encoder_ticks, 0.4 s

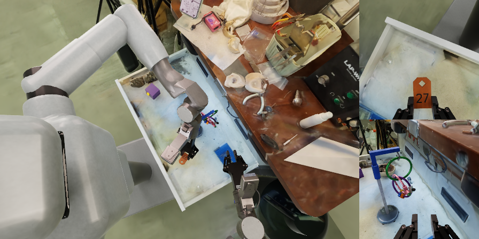R joints 23 45 -36 -86 32 3 52, 453 -78 187, 24 91 -34, 97 -26 0, 20. L joints -79 35 102 -103 -15 3 -56, 284 -20 141, -25 -44 -86, -60 77 -22, 27. Camera 244 -56 924, 8 23 -97, 94 -34 0
2313,2559,1634,1069,2414,2087,2639,20,1155,2448,3213,872,1882,2081,1415,27

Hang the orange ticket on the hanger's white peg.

2313,2559,1634,1069,2414,2087,2639,20,1202,2659,3122,835,1786,1940,1446,0
